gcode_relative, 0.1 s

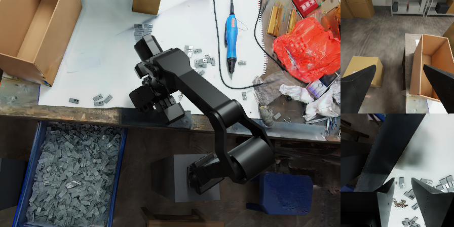R 234 -185 45, -2 -1 -100, 88 47 -2, 30. L 350 307 291, 77 0 -64, -1 -100 -1, 85. Camera 16 -80 803, 22 -18 -96, -3 -98 18

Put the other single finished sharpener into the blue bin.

T1 G91 G1 X2.3 Y-4.4 Z-0.2 A0.1 B0.1 C1.4 S29.4
